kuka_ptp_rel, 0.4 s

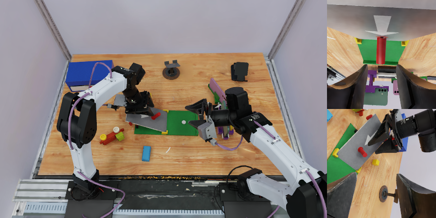R joints 23 58 44 -22 -57 -94, 222 -77 230, 7 94 -33, 50 25 83, 59. L joints -25 109 86 -63 14 -115, 322 78 106, -4 -25 -97, 100 -1 -4, 39. Camera -196 -4 958, 52 2 -85, 1 -100 -2

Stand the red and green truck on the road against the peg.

R: GRIP(59.7)
L: PTP_REL {A1 -0.07, A2 -0.04, A3 0.03, A4 -0.04, A5 0.06, A6 0.02}
L: GRIP(39.7)
